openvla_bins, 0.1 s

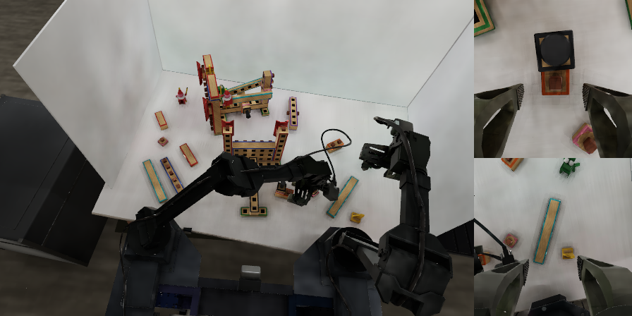R 412 38 838, 7 33 94, 92 35 -19, 55. L 200 124 1024, -26 41 88, 33 -81 48, 62. Camera 996, 1 -50 -87

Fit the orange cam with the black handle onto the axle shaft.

128 128 128 128 128 128 209 128 128 129 128 128 128 233
